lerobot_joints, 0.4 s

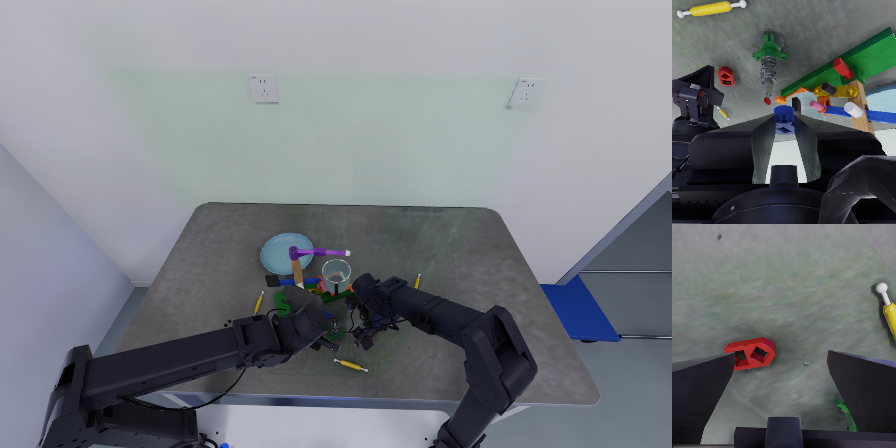R joints 33 100 62 -49 8 -9, 269 -149 60, 10 -2 -99, -67 74 -8, 73. L joints -63 80 61 -36 -25 -29, 231 17 175, 58 -27 -77, 42 91 0, 14. Camera -75 -39 849, 70 1 -71, 2 -100 0
{"right_j1.pos": 32.7, "right_j2.pos": 99.8, "right_j3.pos": 62.3, "right_j4.pos": -49.3, "right_j5.pos": 8.1, "right_j6.pos": -9.0, "right_grip.pos": 83, "left_j1.pos": -63.1, "left_j2.pos": 79.9, "left_j3.pos": 61.0, "left_j4.pos": -35.6, "left_j5.pos": -24.5, "left_j6.pos": -29.4, "left_grip.pos": 16}

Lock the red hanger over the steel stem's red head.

{"right_j1.pos": 27.9, "right_j2.pos": 105.3, "right_j3.pos": 68.2, "right_j4.pos": -52.2, "right_j5.pos": 5.6, "right_j6.pos": -21.0, "right_grip.pos": 83, "left_j1.pos": -62.7, "left_j2.pos": 85.7, "left_j3.pos": 64.0, "left_j4.pos": -32.0, "left_j5.pos": -24.9, "left_j6.pos": -29.2, "left_grip.pos": 0}
